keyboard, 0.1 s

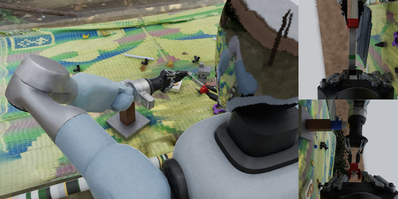R 211 657 802, -79 -4 61, 4 -100 -2, 26. L 135 651 890, 81 10 58, -10 99 -2, 16. Camera 883, 0 66 75, 100 0 0

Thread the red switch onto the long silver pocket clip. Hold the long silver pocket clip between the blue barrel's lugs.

R> w1 x26 L> x16
